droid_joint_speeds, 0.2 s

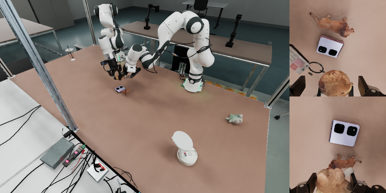R joints 40 21 5 -109 17 144 125, 461 -15 178, 1 31 -95, -100 4 0, 62. L joints -26 15 -21 -121 -32 155 -113, 450 35 192, 5 -50 -86, 99 11 -1, 89. Camera 1178 814 892, -60 -44 -66, -59 81 0

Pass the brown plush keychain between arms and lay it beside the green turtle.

[0.00, 0.00, 0.00, 0.00, 0.00, 0.00, 0.00, 0.75, -0.03, 0.07, 0.01, 0.03, 0.01, 0.05, 0.00, 0.00]
